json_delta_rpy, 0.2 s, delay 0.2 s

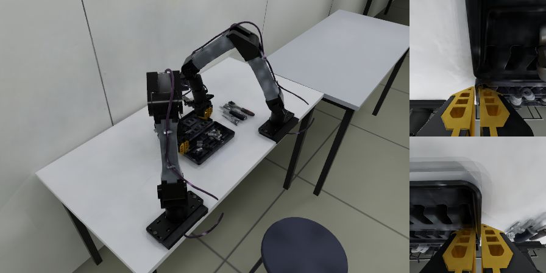R 250 -128 29, -34 -1 -94, -2 -100 2, 4. L 177 96 32, -35 1 -94, -2 -100 0, 4. Camera -422 658 854, 48 -56 -67, -75 -66 0

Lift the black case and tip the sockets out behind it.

{"right": {"position": {"x": -0.6, "y": -0.3, "z": -0.6}, "grip": 0.00}, "left": {"position": {"x": -0.4, "y": 0.6, "z": 0.0}, "rotation": {"roll": 0.0, "pitch": 0.1, "yaw": 0.0}, "grip": 0.00}}
